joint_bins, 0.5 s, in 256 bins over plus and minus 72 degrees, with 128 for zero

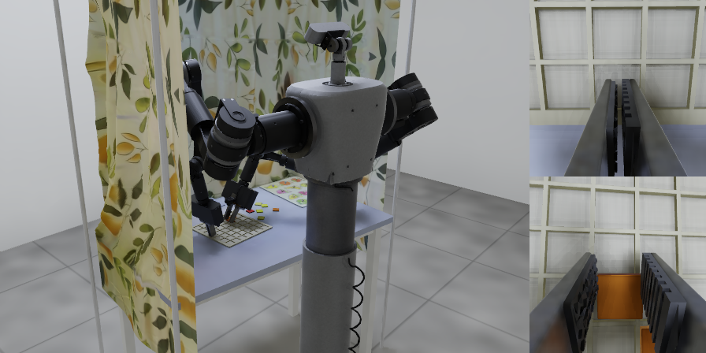R joints 142 -97 -130 -59 48 84 -57, 469 66 29, 3 48 -88, 99 10 9, 24. L joints -28 100 77 -104 146 11 103, 424 181 21, 3 -24 -97, -99 -10 0, 3. Camera -1028 1153 875, 72 -61 -34, -65 -76 0

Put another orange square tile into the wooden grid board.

127 129 128 127 128 128 128 61 128 128 128 128 128 128 128 4
